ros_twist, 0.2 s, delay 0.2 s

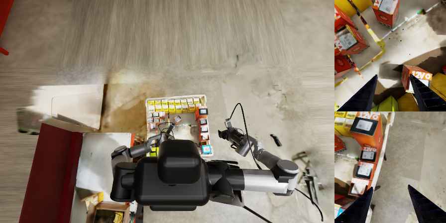R 304 -393 249, 55 17 -82, 31 -95 0, 69. L 275 10 128, 34 -20 -92, -48 -88 1, 66. Camera 71 9 1450, 30 1 -95, 0 -100 -1

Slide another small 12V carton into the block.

right_twist: {linear: {x: 0.000, y: 0.000, z: 0.000}, angular: {x: 0.00, y: 0.00, z: 0.00}}
right_gripper: {position: 0.070}
left_twist: {linear: {x: -0.031, y: -0.040, z: -0.009}, angular: {x: 0.04, y: 0.04, z: -0.18}}
left_gripper: {position: 0.067}
